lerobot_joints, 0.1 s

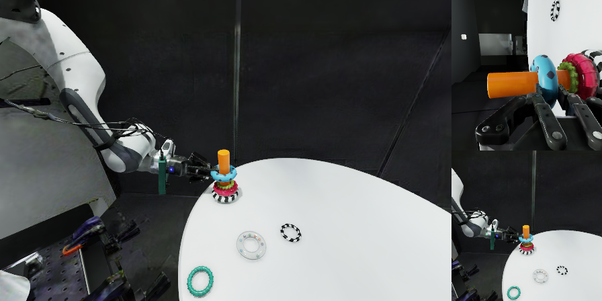R joints 55 43 -32 -129 -95 122 81, 572 -13 105, 65 -74 -17, -11 13 -99, 28. Camera 254 -417 473, 60 64 -48, 72 -69 -1
{"j1.pos": 54.6, "j2.pos": 42.6, "j3.pos": -31.8, "j4.pos": -129.2, "j5.pos": -95.4, "j6.pos": 121.7, "j7.pos": 81.1, "grip.pos": 31}

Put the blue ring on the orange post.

{"j1.pos": 53.0, "j2.pos": 44.5, "j3.pos": -30.7, "j4.pos": -127.6, "j5.pos": -93.8, "j6.pos": 122.8, "j7.pos": 81.0, "grip.pos": 16}
